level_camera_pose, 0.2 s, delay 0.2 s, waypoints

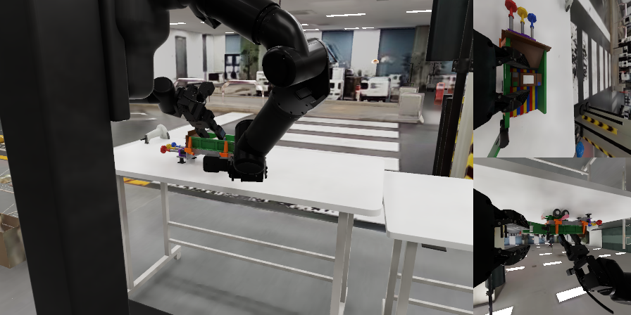R 39 278 1103, 4 -1 100, 2 -100 -1, 41. L -89 294 1330, 32 71 63, 89 1 -46, 59. Camera 412, 0 27 96, 100 0 0
R510569526504499600502400499041 L478573583532571563589501454059

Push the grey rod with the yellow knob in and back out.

R510569526503499600503400499042 L468559582533570563589500454060
